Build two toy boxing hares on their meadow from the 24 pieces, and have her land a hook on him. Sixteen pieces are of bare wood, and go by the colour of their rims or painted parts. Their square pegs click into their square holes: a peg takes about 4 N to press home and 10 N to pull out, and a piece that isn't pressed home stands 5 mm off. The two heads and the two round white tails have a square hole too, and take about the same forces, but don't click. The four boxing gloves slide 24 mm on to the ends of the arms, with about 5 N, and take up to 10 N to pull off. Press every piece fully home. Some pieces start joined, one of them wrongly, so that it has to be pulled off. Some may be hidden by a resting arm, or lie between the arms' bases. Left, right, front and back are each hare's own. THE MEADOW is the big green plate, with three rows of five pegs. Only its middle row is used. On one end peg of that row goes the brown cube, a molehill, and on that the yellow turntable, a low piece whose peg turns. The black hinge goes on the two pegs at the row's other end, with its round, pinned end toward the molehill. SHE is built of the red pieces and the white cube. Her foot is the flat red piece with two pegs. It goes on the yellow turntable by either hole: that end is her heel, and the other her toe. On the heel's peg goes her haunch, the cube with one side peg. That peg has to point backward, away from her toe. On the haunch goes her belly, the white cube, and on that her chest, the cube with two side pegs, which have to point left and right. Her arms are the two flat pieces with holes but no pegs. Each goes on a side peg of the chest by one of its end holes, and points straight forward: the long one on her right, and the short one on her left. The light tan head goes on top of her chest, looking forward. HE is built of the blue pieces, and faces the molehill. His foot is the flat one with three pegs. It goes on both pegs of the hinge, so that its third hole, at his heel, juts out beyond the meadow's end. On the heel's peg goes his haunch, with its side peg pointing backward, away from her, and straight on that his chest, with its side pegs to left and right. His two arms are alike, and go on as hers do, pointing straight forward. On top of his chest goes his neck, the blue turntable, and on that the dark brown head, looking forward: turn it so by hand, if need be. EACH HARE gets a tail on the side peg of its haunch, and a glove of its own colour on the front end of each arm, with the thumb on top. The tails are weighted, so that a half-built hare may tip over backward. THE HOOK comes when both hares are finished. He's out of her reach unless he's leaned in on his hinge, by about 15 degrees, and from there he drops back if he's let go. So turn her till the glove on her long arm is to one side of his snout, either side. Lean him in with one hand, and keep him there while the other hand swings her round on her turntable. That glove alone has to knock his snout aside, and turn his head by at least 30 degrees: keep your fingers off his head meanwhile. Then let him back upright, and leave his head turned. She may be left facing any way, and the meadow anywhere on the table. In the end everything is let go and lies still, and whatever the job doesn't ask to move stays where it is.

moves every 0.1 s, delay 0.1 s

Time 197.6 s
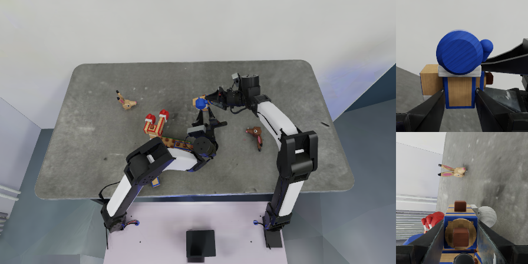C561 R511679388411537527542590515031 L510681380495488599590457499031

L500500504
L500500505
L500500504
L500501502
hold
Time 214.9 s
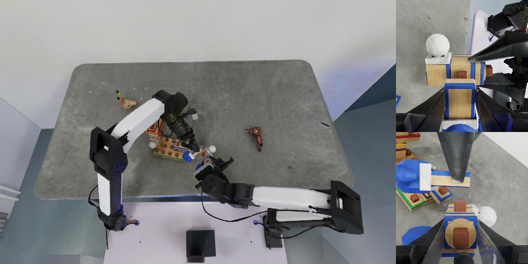C561 R510696328470549582577461551031 L504691335558566453514434426031

L506501497
L505499498
L503498500
L503498500
L503498499
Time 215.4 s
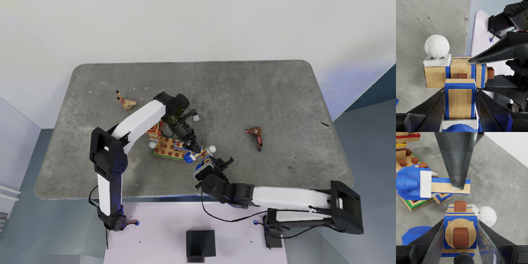C561 R510696328470549582577461551031 L505692335558566453514435426031

L503498499
L502498500
hold
hold
hold
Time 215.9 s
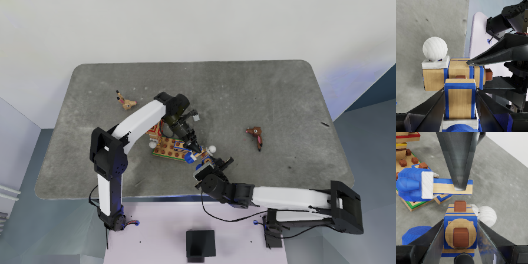C561 R510696328470549582577461551031 L505691334559565452513434426031

L503500500499499499490
L506501499498498499490
L505501499
L502501499
hold
hold
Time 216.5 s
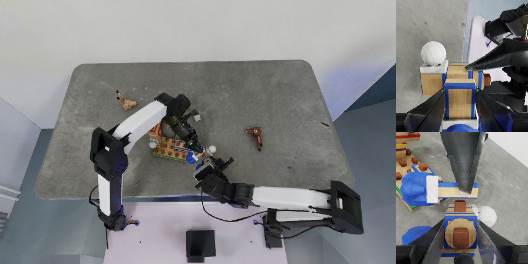C561 R510696328470549582577461551031 L507691334561564452514433427031

hold
L500502499
L501502499
L502502499
L502501499
L502502498
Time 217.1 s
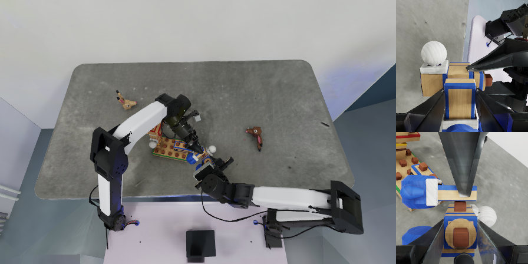C561 R510696328470549582577461551031 L507692334561564452514432428031

L502502498
L503503498
L503503498
L502502498
hold
